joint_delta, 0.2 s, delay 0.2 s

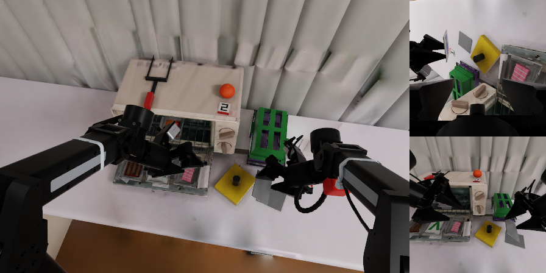R joints 1 110 67 -38 -39 14, 356 -126 111, 9 62 -78, 14 77 62, 60. L joints -11 99 60 -29 41 -18, 344 79 163, 17 -71 -69, 3 70 -71, 74. Camera 47 -2 793, 53 8 -84, 14 -99 0

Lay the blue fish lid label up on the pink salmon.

R475476454570305504494 L485514432701680369501
